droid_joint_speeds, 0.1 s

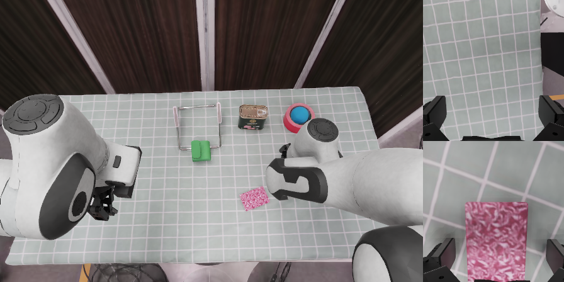R joints 1 21 3 -139 -6 160 28, 484 -218 10, 0 -2 -100, -91 -42 1, 84. L joints -1 -39 -1 -154 -1 111 45, 319 241 289, -6 0 -100, -100 2 6, 85. Camera 192 9 907, 40 4 -92, 8 -100 -1

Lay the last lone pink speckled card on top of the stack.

[0.04, -0.01, -0.03, 0.00, 0.05, 0.00, -0.04, 0.00, 0.00, 0.00, 0.00, 0.00, 0.00, 0.00, 0.00, 0.00]
